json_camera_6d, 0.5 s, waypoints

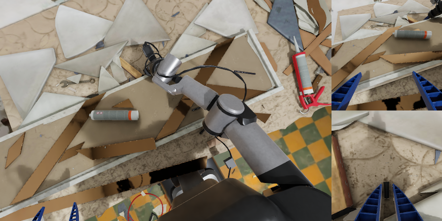R -80 -257 804, -30 -41 86, 85 -52 5, 21. L -363 336 489, -11 -75 66, 99 -12 3, 102. Camera 795, 0 -10 -100
{"right": {"position": [-0.080, -0.257, 0.804], "rotation": [-0.426, -0.751, -0.505, 0.854, -0.518, 0.050], "gripper": 0.021}, "left": {"position": [-0.363, 0.336, 0.489], "rotation": [-0.062, -0.655, -0.753, 0.992, -0.124, 0.026], "gripper": 0.102}}

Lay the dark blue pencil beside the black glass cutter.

{"right": {"position": [-0.078, -0.262, 0.741], "rotation": [-0.449, -0.745, -0.494, 0.843, -0.537, 0.044], "gripper": 0.021}, "left": {"position": [-0.363, 0.336, 0.489], "rotation": [-0.062, -0.655, -0.753, 0.992, -0.124, 0.026], "gripper": 0.102}}
